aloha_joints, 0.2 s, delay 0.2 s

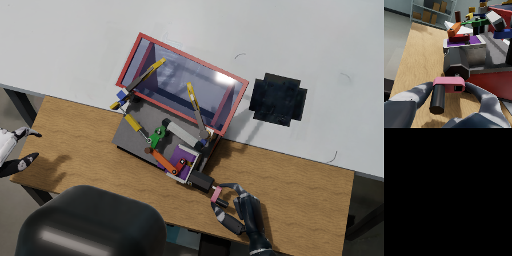R joints 1 -11 6 -17 -15 5 21, 369 -84 76, 24 94 -25, 94 -15 31, 40, tips 2 85 169, 1 144 182, -12 97 120, -32 101 120, -51 103 119. L joints 18 47 30 -44 12 11 -21, 310 324 214, 53 -50 -69, 82 8 57, 36, tips -13 106 157, -14 164 162, 5 116 106, 20 117 104, 41 119 105. Camera -16 -147 1315, 39 13 -91, 31 -95 0
[0.311, 0.815, 0.522, -0.763, 0.207, 0.195, -0.366, 0.40, -0.013, 0.106, 0.157, -0.014, 0.164, 0.162, 0.005, 0.116, 0.106, 0.020, 0.117, 0.104, 0.041, 0.119, 0.105, 0.019, -0.191, 0.098, -0.296, -0.262, 0.096, 0.367, 0.45, 0.002, 0.085, 0.169, 0.001, 0.144, 0.182, -0.012, 0.097, 0.120, -0.032, 0.101, 0.120, -0.051, 0.103, 0.119]

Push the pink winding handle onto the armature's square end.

[0.303, 0.814, 0.520, -0.768, 0.209, 0.199, -0.364, 0.44, -0.013, 0.106, 0.157, -0.014, 0.164, 0.162, 0.005, 0.116, 0.106, 0.020, 0.117, 0.104, 0.041, 0.119, 0.105, -0.014, -0.191, 0.092, -0.381, -0.219, 0.344, 0.455, 0.00, 0.002, 0.085, 0.169, 0.001, 0.143, 0.182, -0.012, 0.097, 0.120, -0.032, 0.101, 0.120, -0.051, 0.103, 0.119]
